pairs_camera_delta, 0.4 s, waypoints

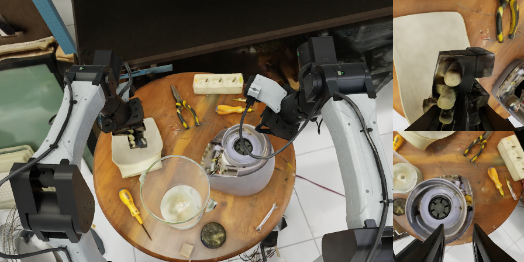R 148 -19 702, -42 23 88, 42 -81 41, 34. L -158 -6 829, 26 38 89, 95 -28 -16, 32. Camera 875, -2 -44 -90

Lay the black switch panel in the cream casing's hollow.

R: position x=+0 y=-4 z=-7 rotation rx=+1.1 ry=-0.5 rz=+0.9 grip=+1 | L: position x=-10 y=+12 z=-2 rotation rx=+0.7 ry=+1.0 rz=-4.8 grip=-32
